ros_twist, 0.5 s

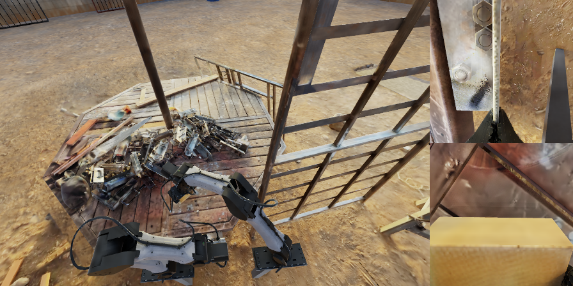R 299 173 61, 18 16 -97, 63 -78 -1, 85. L 70 94 9, 38 3 -93, -92 -6 -38, 3. Camera -121 32 884, 67 -4 -74, -8 -100 -2

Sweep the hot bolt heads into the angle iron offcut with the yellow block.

right_twist: {linear: {x: -0.063, y: -0.060, z: -0.024}, angular: {x: -0.07, y: 0.07, z: -0.01}}
right_gripper: {position: 0.045}
left_twist: {linear: {x: 0.000, y: 0.000, z: 0.000}, angular: {x: 0.00, y: 0.00, z: 0.00}}
left_gripper: {position: 0.000}
